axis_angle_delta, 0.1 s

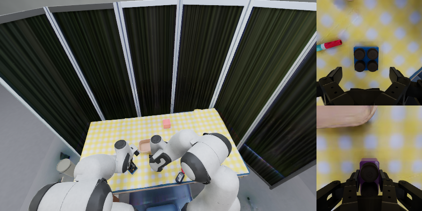R 362 0 54, 0 0 -100, 3 -100 0, 31. L 321 213 98, 0 0 -100, -71 -70 0, 85. Camera -71 -7 1138, 70 -2 -72, -7 -100 -3

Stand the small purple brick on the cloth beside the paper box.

right position: 0.6 0.4 -1.7; rotation: -0.20 0.56 0.80 0.5; gripper: 1.8
left rotation: 0.28 -0.36 -0.89 0.1; gripper: 8.5
